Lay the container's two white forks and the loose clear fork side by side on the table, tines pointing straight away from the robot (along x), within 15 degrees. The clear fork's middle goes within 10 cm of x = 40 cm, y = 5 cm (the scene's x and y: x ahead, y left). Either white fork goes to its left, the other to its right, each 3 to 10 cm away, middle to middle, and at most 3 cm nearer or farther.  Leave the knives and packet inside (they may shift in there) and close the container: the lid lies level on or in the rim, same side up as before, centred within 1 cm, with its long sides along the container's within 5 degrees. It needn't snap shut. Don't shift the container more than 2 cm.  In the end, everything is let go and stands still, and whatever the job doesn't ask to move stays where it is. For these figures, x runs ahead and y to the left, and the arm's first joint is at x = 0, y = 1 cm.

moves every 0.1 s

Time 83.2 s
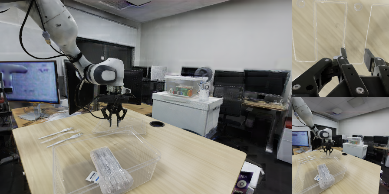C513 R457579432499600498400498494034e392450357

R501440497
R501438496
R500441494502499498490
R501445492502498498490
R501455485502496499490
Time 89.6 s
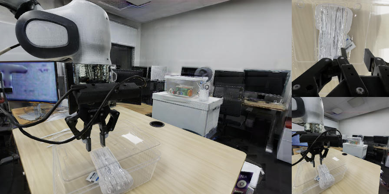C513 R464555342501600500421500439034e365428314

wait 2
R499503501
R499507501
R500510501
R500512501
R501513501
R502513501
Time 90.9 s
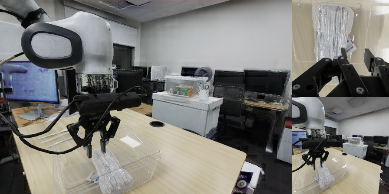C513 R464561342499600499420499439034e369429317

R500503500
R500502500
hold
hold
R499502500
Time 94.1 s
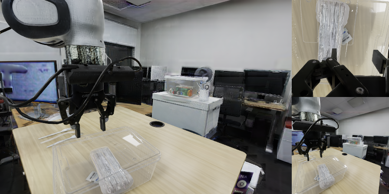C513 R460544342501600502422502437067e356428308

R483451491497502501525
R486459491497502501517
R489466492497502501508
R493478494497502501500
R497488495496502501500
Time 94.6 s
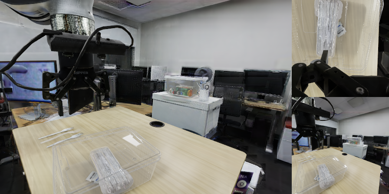C513 R456531341501600504422504437088e346429302

R499494495496502502500
R500497495495502502500
R501498495496502502500
R502497496496502502500
R503497496496502501500
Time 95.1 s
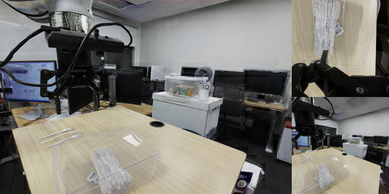C513 R455530340501600502422502438088e346429302

R504498497497501501500
R503500498
R503502499
R502502499
hold
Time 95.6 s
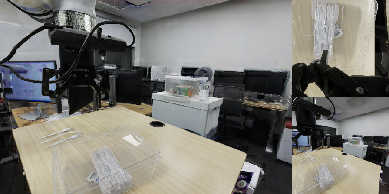C513 R456530340500600500421499439088e347429304

hold
hold
hold
hold
hold
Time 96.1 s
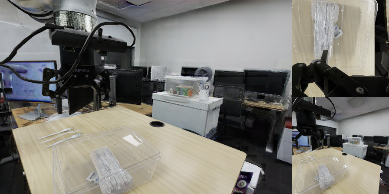C513 R456530340499600500421499439088e347429304

hold
hold
hold
hold
hold
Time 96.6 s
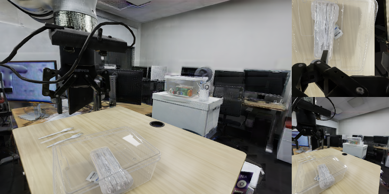C513 R456530340499600500421499439088e347429304

hold
hold
hold
hold
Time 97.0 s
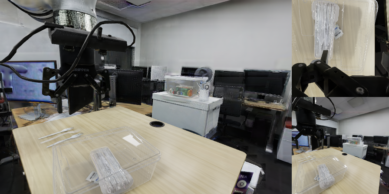C513 R456530340500600500421500439088e347429304

hold
R498501500
R498501500
R498501500
done
